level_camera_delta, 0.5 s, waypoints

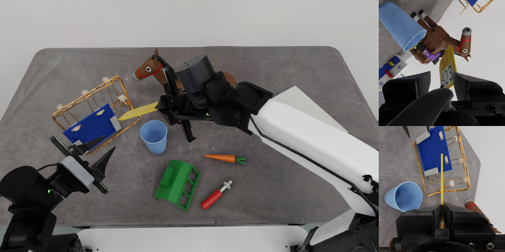R -72 433 316, -66 63 41, -29 -72 63, 3. L -205 491 246, 56 15 82, -54 -69 49, 35. Camera 695, 0 85 52, 100 0 0

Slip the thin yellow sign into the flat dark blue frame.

R473523486508480486497 L506497500503505504499
